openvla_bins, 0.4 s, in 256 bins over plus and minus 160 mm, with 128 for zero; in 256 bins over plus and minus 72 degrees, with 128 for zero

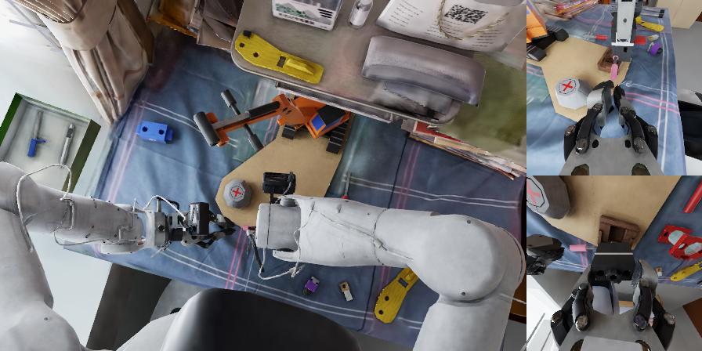R 40 131 1076, 0 16 99, 100 6 -1, 68. L -76 121 1126, 95 2 31, 4 99 -16, 0. Camera 1192, 0 -16 -99

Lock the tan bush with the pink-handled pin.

127 131 133 128 128 128 56 128 128 128 128 128 128 0
